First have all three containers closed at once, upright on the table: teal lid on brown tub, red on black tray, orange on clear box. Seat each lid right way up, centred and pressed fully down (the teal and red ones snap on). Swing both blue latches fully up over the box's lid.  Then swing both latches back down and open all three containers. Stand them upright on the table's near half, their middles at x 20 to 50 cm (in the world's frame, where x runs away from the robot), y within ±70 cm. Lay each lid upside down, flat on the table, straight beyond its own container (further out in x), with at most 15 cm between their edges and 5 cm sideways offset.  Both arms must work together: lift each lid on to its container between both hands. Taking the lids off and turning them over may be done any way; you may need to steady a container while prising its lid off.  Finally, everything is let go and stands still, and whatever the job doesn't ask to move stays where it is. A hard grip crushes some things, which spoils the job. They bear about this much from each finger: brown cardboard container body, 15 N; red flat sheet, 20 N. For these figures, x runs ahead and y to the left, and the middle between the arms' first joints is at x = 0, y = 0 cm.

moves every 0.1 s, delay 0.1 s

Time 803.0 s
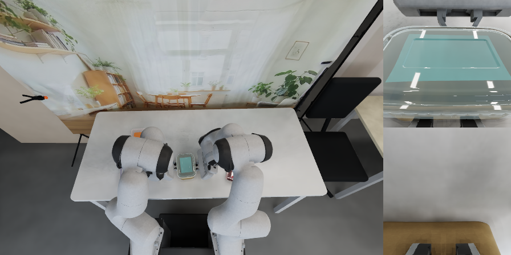C556 R502807378430571492512500401020e543664335 L472807380569572507511499401021e454663331

R483504503 L514503507502500497500
R483504503 L514503507502500497500
R483504503 L514503507502500497500
R483504503 L514503507502500497500
R483504503 L514503507502500497500
R483504503 L514503507502500497500
R483504503 L514503507502500497500
R480504502 L517502507502500497500
R477504502 L520502507502500497500
R477502502493501500500 L520501508509500498500
R477501501486500499500 L520500508516500499500
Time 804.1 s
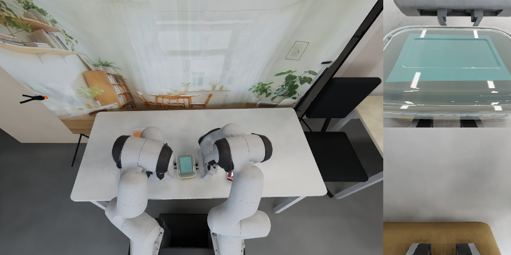C556 R502807379431572492511499401020e543664335 L472807381569572508512499401021e454663331

R477500500480500498500 L520498506521501499500
R477499499477499499500 L520496504524501500500
R477499499475500499500 L519495503525502500500
R477500500473500499500 L520494502526503501500
